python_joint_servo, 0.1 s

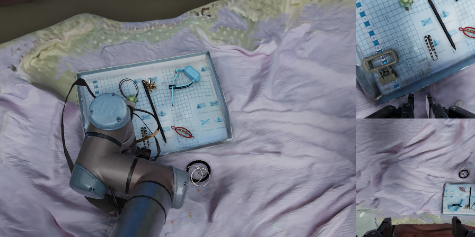R joints 45 -127 111 -94 -69 -40, 375 -333 456, 48 2 -88, 0 100 2, 88. L joints 62 -69 108 -129 -91 175, 548 135 95, -2 -1 -100, -39 -92 2, 21. Camera 126 94 1396, 36 -8 -93, -21 -98 0
right.servo_j([0.790, -2.216, 1.940, -1.645, -1.211, -0.703])
right.gripper.move(0.088)
left.servo_j([1.083, -1.201, 1.889, -2.249, -1.590, 3.062])
left.gripper.move(0.021)

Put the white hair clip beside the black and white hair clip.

left.servo_j([1.021, -1.247, 1.980, -2.283, -1.683, 3.391])
